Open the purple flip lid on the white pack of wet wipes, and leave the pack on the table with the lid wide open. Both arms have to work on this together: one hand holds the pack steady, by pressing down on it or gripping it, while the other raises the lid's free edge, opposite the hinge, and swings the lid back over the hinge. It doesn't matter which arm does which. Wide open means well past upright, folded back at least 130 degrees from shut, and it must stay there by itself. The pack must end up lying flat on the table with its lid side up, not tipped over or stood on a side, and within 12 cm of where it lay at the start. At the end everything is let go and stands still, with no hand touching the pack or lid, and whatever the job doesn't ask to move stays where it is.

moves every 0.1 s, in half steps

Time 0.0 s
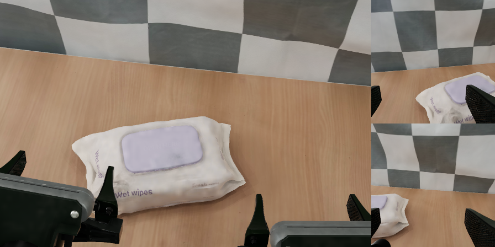C555 R533640322500525597600501500100 L463639333513524596599508485100

R488492504500496512500 L500504502493500505460
R479484509500494526500 L501510504485502510460
R464472517497490547500 L501518506474504516460
R455456525495490563500 L501518508466506519460
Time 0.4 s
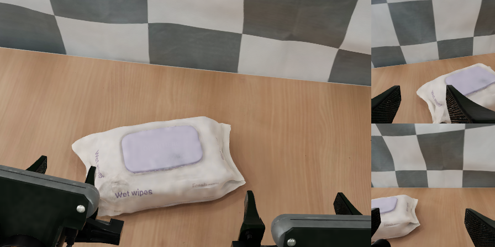C555 R528640324491527596599516504100 L463641333512533593598513483045

R444450534491490576500 L504522512459510522460
R439448541486494585500 L506526515455514525464
R434458548476500590500 L511528519453520523480
R431464554468504591500 L515528522452526519500
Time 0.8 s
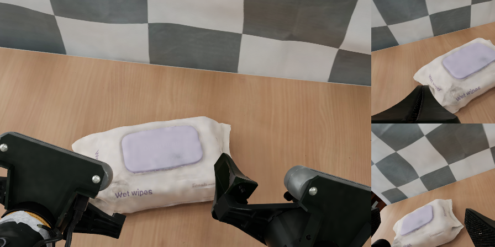C555 R518634329473530592580559505100 L464646335512558581594520472000

R427482557462512586500 L518528528453532513500
R425494557459516583500 L523526535456536504500
R426512551457522571500 L526522541463538497500
R428524547456526563500 L526520543469534492500
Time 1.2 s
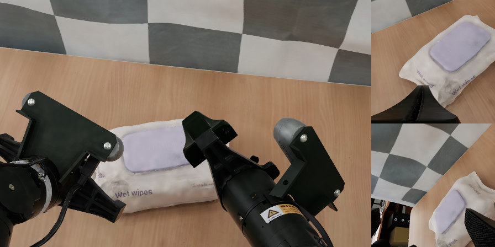C555 R505635337464538585547586481100 L467651340522576561586515450000

R433534538461526550500 L520520542476530489500
R438538531463526542500 L516518542480526487500
R450534521472524530500 L513514537486522486500
R460530516479520521500 L513510533490518487500
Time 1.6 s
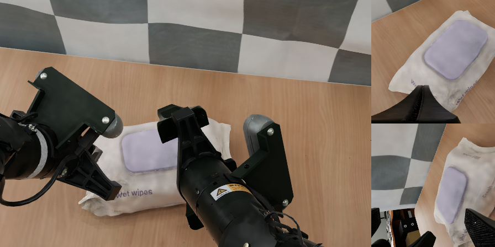C555 R495642341466549580524587457100 L468655347534581548578504438000

R477520511488514512500 L509506519494510489500
R489506510495508507500 L508498511497506492500
R497498506 L507496505
R497496506 L505496503
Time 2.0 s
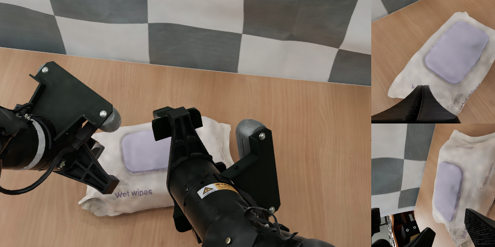C555 R493644342467551580518586453100 L469656348537581546576502435000

R497496505 L505498503
R497496505 L504498501
R499498504 L504498501
L502498502
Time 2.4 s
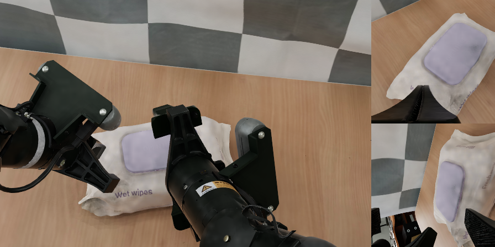C555 R493644342467550580518586453100 L469656348538581545576500435000

hold
hold
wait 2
R491510511500500498500 L502512502
R485520522497500496500 L503526504
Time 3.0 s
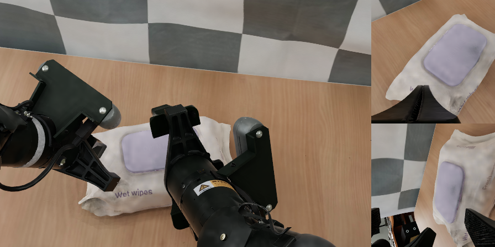C555 R492645343468551580519586452100 L469656349539581544576499435000

R482526529 L503536504
R482526529496500499500 L502544502
R489522522 L502540500
R494516515 L502532498
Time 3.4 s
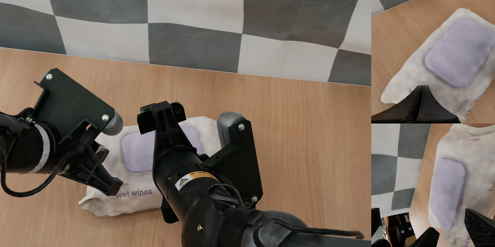C555 R489649347468554578521584451100 L469661350539580545577499436000

R499508508 L501522496
R501502506 L503514494
R503500504 L503510494
R505500503 L503510494
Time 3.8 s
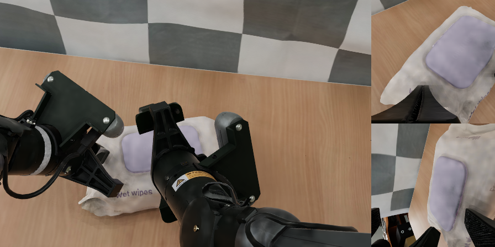C555 R489650348468554578521584451100 L469662350539580546577500436000

R505500503 L501510492
R505500503 L501508492
L501506494
L501506494
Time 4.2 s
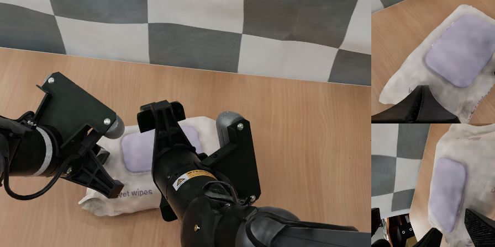C555 R489650348468553578520585451100 L469663350538580546577500436000

L501504494
L501504494
L501504496
L501502496
L501502496
L501502496
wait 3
R499502506
R498504514
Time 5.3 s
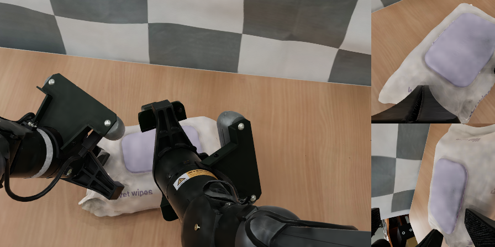C555 R489650348469554578520584450100 L469663350538581546577500436000

R497504519
R493500523
R493494521
R493490519
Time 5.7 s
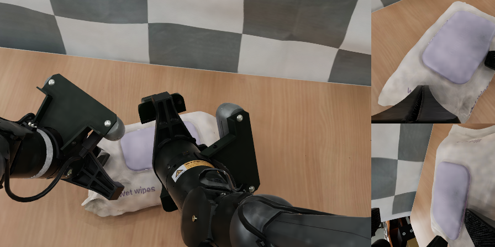C555 R489650352469553579520585451100 L469663350538581546577500436000

R492484515500500502500
R492478513502500502500
R495460521506500501500
R498444529508500503500
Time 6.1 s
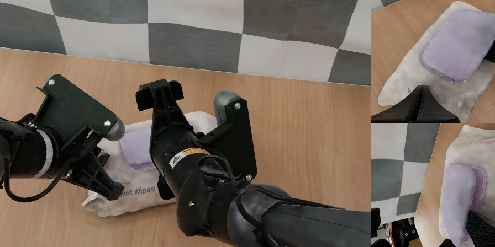C555 R489646355469551580519586453100 L469663350538581546577500436000

R496440545509500505500
R494440555509500505500
R487456568
R484478571
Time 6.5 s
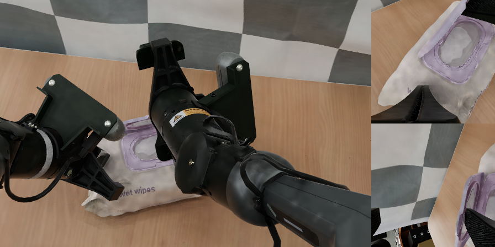C555 R488638365470546583516589457100 L469663350538581545577500436000

R487492550
R488506542
R487514538
R487516538
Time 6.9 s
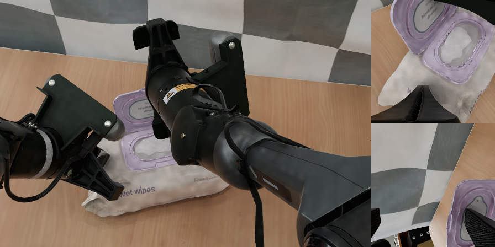C555 R487640373469547583517588456100 L469663350538581545577500436000

R490512530
R493508523
R495508519
R494506517
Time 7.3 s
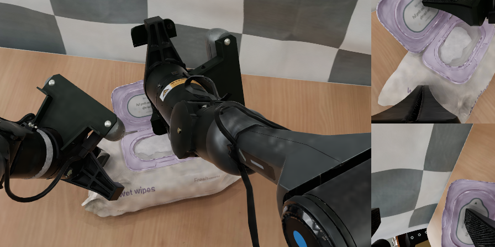C555 R486643377469548582517588455100 L469663350538581545577500436000

R494506515
R494504515
R496502515
R496500515
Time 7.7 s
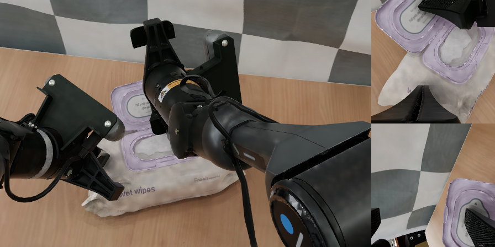C555 R485645378469548582517588455100 L469663350538581545577500436000

R497496510
R497494506
R497492505
R497490505
